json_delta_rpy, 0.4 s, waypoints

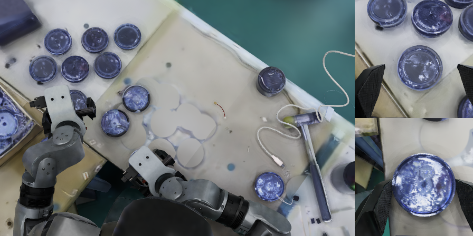R 166 102 11, 31 58 -75, 88 -47 0, 65. L 240 292 56, 59 36 -72, 52 -86 -1, 77. Camera 91 1 973, 20 6 -98, 30 -95 0

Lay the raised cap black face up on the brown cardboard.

{"right": {"position": {"x": 0.1, "y": 0.3, "z": -0.9}, "rotation": {"roll": -0.2, "pitch": -0.3, "yaw": -0.3}, "grip": 0.49}, "left": {"position": {"x": 1.4, "y": 1.8, "z": 3.2}, "rotation": {"roll": 0.0, "pitch": -0.6, "yaw": 0.5}, "grip": 0.95}}
